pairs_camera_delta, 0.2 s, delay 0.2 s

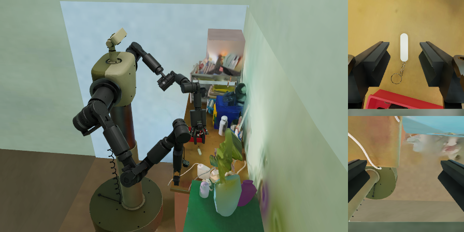R 17 313 1313, -2 81 58, -10 58 -81, 78. L 157 159 1598, 6 98 20, -99 9 -11, 38. Camera 1110, 0 -83 -56

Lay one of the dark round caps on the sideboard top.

L: position x=-1 y=-50 z=+86 rotation rx=+16.9 ry=+11.8 rz=+7.6 grip=+2
